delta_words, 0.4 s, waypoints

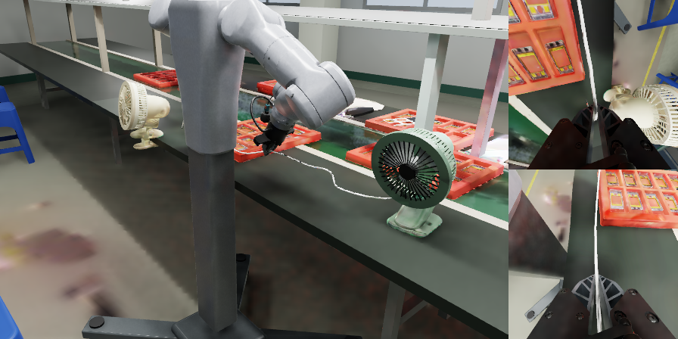R 39 478 1240, -26 85 47, 80 -9 60, 2. L -229 381 1622, -37 90 24, -82 -20 -53, 4. Camera 577, 0 40 92, 100 0 0

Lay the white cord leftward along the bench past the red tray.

R down 12 near 5 tipaway 0 close 2 L left 5 down 28 near 6 tipaway 3 tipright 3 close 4
